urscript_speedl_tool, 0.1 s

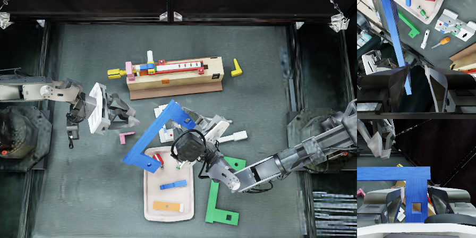R 13 752 199, -58 29 76, 62 -45 64, 36. L -102 763 198, 78 60 -18, -24 54 81, 25. Camera 993, 1 97 25, 100 -1 0

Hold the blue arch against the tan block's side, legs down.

speedl(in_tool([-0.037, 0.040, 0.021, -0.19, 0.09, 0.17]), a=5) # right
rq_move(255) # right
speedl(in_tool([0.000, 0.000, 0.000, 0.00, 0.00, 0.00]), a=5) # left
rq_move(146) # left
